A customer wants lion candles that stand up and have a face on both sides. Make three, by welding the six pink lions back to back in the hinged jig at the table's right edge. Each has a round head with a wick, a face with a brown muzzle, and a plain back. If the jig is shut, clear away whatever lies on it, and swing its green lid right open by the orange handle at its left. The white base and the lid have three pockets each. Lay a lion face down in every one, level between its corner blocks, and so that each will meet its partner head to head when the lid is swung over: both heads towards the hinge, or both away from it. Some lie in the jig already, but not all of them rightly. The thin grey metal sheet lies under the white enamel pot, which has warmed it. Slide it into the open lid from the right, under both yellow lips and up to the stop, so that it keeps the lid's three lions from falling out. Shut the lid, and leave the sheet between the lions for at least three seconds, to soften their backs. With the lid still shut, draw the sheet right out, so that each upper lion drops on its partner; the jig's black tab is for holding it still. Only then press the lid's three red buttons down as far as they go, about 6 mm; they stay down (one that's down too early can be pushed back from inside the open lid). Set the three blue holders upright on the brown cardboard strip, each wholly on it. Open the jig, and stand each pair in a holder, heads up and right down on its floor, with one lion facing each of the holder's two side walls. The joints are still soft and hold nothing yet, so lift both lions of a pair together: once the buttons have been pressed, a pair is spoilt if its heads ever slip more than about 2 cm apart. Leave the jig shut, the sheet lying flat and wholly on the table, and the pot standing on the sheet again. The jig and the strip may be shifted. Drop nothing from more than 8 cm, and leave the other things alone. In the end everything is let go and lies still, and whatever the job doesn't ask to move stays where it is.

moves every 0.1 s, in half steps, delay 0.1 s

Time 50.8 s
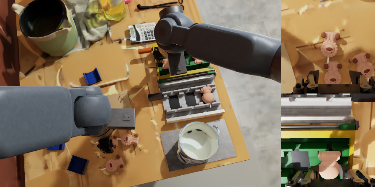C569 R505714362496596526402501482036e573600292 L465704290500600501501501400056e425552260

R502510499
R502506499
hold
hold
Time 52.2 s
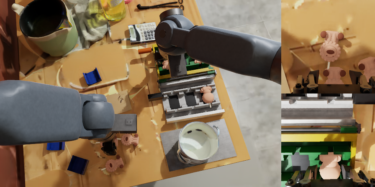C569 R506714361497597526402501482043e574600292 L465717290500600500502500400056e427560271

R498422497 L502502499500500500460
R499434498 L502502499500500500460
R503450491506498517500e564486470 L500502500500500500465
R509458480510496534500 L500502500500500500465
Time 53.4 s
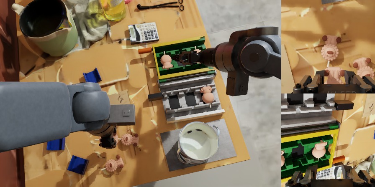C569 R515686350446574541416454472043e619603260 L467702291504600497505497400035e421554261

R512470475509498528500 L541450530489488479490e493494485
R515474479508498523500 L536458534491488482490
R512474478506496524505 L537460535491488482490
R512470478509496528505 L543456534488488477490
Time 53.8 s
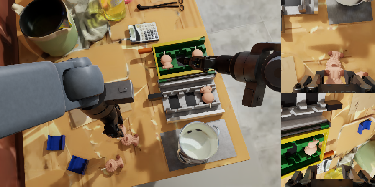C569 R517681345432560543426441467044e627609249 L475693296518598490512487402035e419554259

R517476482508500523500 L541460533490490480490
R515476479508498523500 L541460533490488480490e497508509
R514470477509496528500 L547456532488488477490
R517476482506498524500 L537462531490490480490
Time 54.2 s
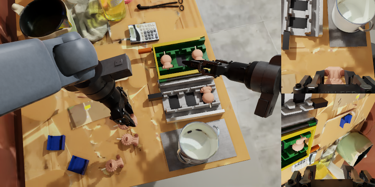C569 R520675341422543545440430461047e632614239 L484684302535592483517476405035e416556261

R517476482508500523500 L540462532490488480490
R519470481510498527500 L547456532486488478490
R519478481506498524500 L538462530488490482490e505510516
R519478485506498524500 L540462532490488480490e507508515
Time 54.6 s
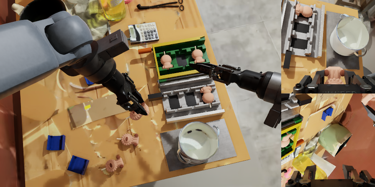C569 R523670336415526545454423456047e634617232 L493676308549584478521464409035e414559264

R519472481510498527500 L544458531489488479490
R521480484508500523500 L538462530488490482490
R520478482506498524500 L538460530488488482490
R520472482507498526500 L545456533488488477490
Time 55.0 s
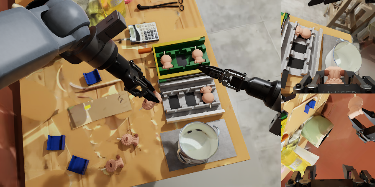C569 R526664331410506544470419450047e635620229 L502668314563574476522453414035e415562268

R522478486507500522500 L539460527490490480490e508510516
R521478484508498523505 L539462527488490482490e515508516
R520472482509498528505 L544458531487488480490
R516480485505498523500 L537464528488488482490
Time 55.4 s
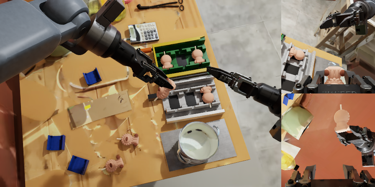C569 R531659327411486543486418445051e635621229 L510659320575561476522442421035e415565271

R515478483508498523500 L540460524488490482490
R519472481510498527500 L545456528486488478490
R515482483507498522500 L539462527489490479490
R512486490505498516500 L534466523491492482490e514508515
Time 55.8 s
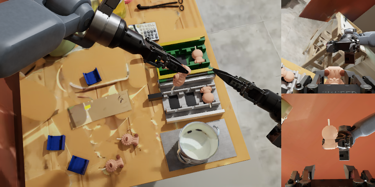C569 R534654323414469540501420440052e635623231 L519651326585547477518433428035e416569275

R508486495504498514500 L533466521489492483490e519504511
R508488497502500511500 L529472519491492487490
R505490497503500508500 L523480516493494490490
R503490498503500505500 L518484510496496493490
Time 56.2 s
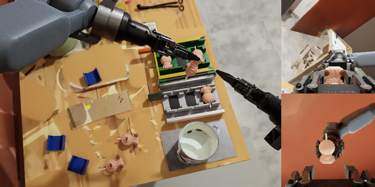C569 R536652321416461538508422438052e634624233 L524644330591537480515426434035e417571278

R501494502 L514488507496496493490
R499494503e498492511 L513488506496498493490
R499494503e498492511 L512490504497498495490
R499494503 L510490505
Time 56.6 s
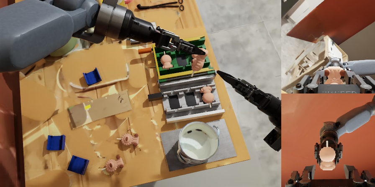C569 R536652321416461538508422438052e634624234 L526642332593533481513424436035e417572279

R499494503 L509492503498498497490
R499494503 L512492504497498495490
R499494503 L511492502497498495490
R499494503 L507494503
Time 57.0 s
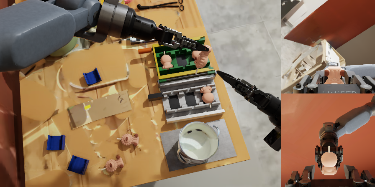C569 R536652321416461538509422438052e634623234 L528640333594529482512422438035e418573279

R499494503 L503498501
R499496503 L503500501
hold
hold
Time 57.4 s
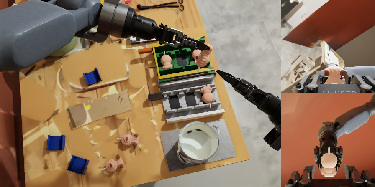C569 R536651321416460538509422438052e634623234 L529640333594529482512422438035e418573279

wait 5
R482488509497502499500
R464478518496504498500
R448468519498504497500
R442464521496504498500
R449470517
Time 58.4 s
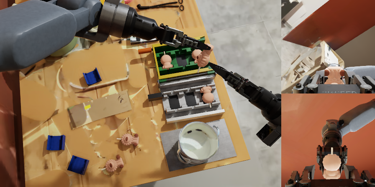C569 R529648326417463542504420440052e633622235 L529640333594529482512422438035e418573279

R460476512
R481490508
R494494502
R497500499500500500460
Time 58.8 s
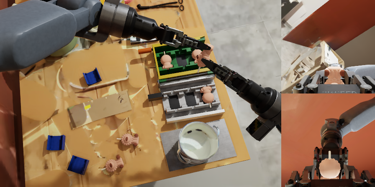C569 R523644328417463542505420440052e632621239 L529640333594529482512422438035e418573279

R497500499500500500460
R497500499500500500460
R499500498500500500465
R499500498500500500465
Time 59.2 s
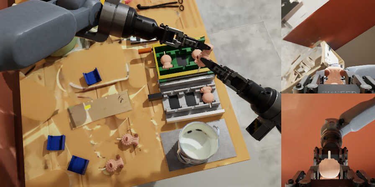C569 R523644328417463543505420440036e632621239 L529640333594529482512422438035e418573279

R497500499500500500465
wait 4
L499500498500500500522
L499500498500500500522
L499498498500500500519
L500498500500500500506
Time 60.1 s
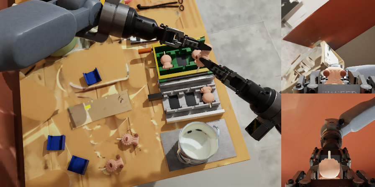C569 R522644328417463542505420440036e632621239 L529640333594529482512422438055e418573279

hold
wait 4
R515506497498500494490 L477492505
R530512495496502491490 L453486509
R522524497493504478490 L433496510503502505500
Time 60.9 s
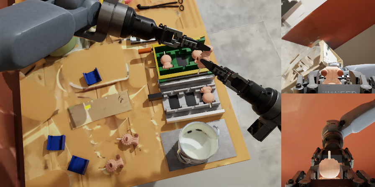C569 R525645328416467543502419441036e633621235 L525638333594528481511422438055e416573278

R503540498489502469490 L429508501507504510500
R498536497490502466490 L444528487514510517500
R498538497489504464490 L459546474518516524500
R498534497488504467490 L470554465519518526500e525470486
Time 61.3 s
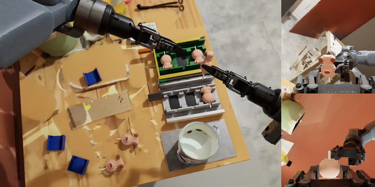C569 R526655328412493547479417449036e635619226 L513644330588541478515430431055e414570275

R497534495488502467490 L470556462517516527500e525468484
R498516497494500480490 L479536475511510517500
R496514498495500482490 L480536477510510515500
R499534498490502470490 L470554469515514523500
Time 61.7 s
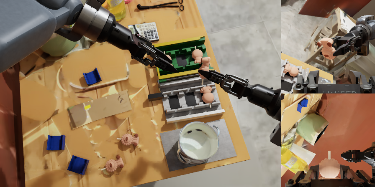C569 R525661327413512548464418455036e636619220 L509652325580554475518438423055e417566273

R496516498496500479490 L482536476511510517500
R496514498497500481490 L482536476511510517500
R499534498490502470490 L470554469517514522500
R496516498494500480490 L481536474510510515500e498492489
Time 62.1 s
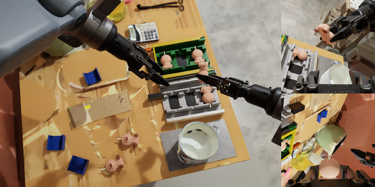C569 R526670327419534548446425462036e636619220 L504662319567570475519451415055e420562270

R493514497494500480490 L480536473510510515500e496494491
R496534498490502470490 L473550470514516522500
R491516497495500482490 L484534472510512515500
R492518495494500480490 L481536474511510517500
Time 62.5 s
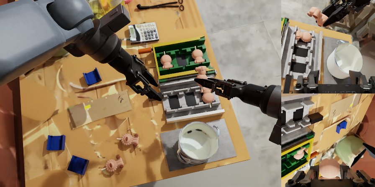C569 R525674327425547547435432466036e636617222 L501669314558578475517459410055e421559268

R499536498489502469490 L470550469517514522500e500488486
R492518498494500480490 L481536471511512517500e488498493
R493518497494500480490 L483534470510510515500
R499534498490502470490 L473548470514514522500
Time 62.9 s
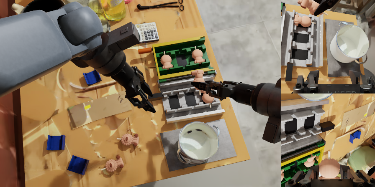C569 R526682327437564544423443472036e634613229 L496678309544588480514471405055e422557265

R491518497494498480490 L480534470508512516500
R493520497494500480490 L481536471510512515500e498498497
R502534499489502469490 L471550471517516522500e502496496
R493522497493498478490e475458550 L484534468510510515500
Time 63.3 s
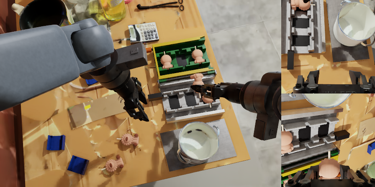C569 R526688326451578540413457476036e631608239 L491687304529595485508482402055e425555264

R498522501494500480490e471456550 L482534469508512516500
R504536499490504470490 L471548471515514523500
R498524501493500478490 L480536470511512517500e508502505
R498520501494500483490 L483530470509510513500e497506507
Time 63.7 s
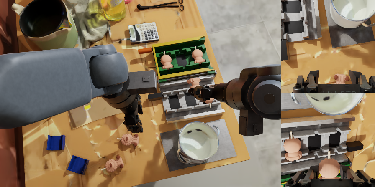C569 R525693325464586535407470478036e624600251 L487694298515598491502491400055e430554264

R506526501493504478490 L481534479510510515500
R499524498493502478490 L479538468508512516500
R501516502496500486490 L487524480505508508500
R502518503495500484490 L491520482503506508500
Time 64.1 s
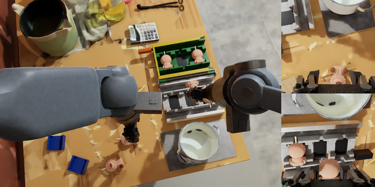C569 R525697325476592532404482480036e616595260 L484700294506600497497497400055e432554265

R504524499492502481490 L491518489505506508500
R500522500494502483490 L491516487503506508500e500508512
R503518501496502486490 L491514487502504506500e493510512
R503514501498500489490 L496512493
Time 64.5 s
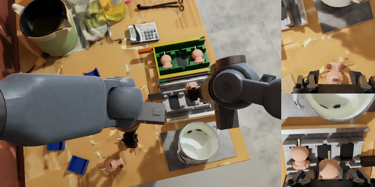C569 R525701325487595528402492482036e609592267 L482703293501600500493500400055e434554266

R503512501496500491490 L497506495
R503514501496502491490
R503514501495502489490
R503514498495502489490
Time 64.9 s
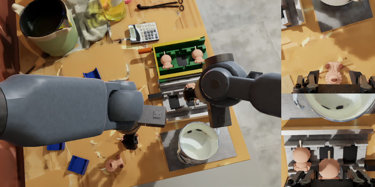C569 R525704325494597526402499483036e604590271 L482704292501600500493500400055e434555266

R502508503498500494490
R503504501
hold
hold
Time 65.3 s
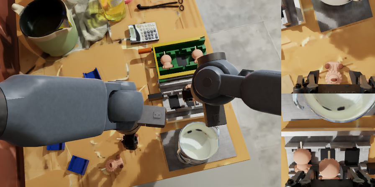C569 R526705325497597525402501483036e602590273 L482704292501600500493500400055e434556268

hold
R503516501500498500490 L499520498
R503530501500496500490 L499538498501502502500
R505540497500496500490 L500548493
R503538501500496500490 L501548494
R501532497 L501542497e495534537
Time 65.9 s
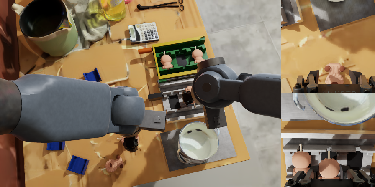C569 R526711325496597525402501479036e602593275 L481713292500600501491501400055e435560272

R502528499 L503534501e489534531
R500524500 L504518502
R500524500 L504504502
R500514500 L503498505502500499460
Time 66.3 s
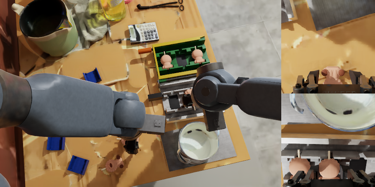C569 R526716325496597525402501479036e601595276 L481717291500600500492500400055e435564277

R500506500 L502498503502500499460
L501498502502500499460
L501500502500500500465
L501500502500500500465
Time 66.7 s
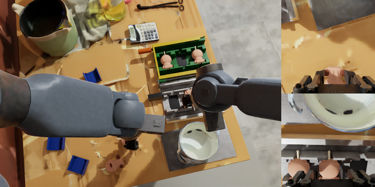C569 R526717325496597525402501479036e601596276 L481717292500600501492501400036e435564277

L501498502500500500465
R502502499500500500514
R502502499500500500509
R502502499500500500507
hold
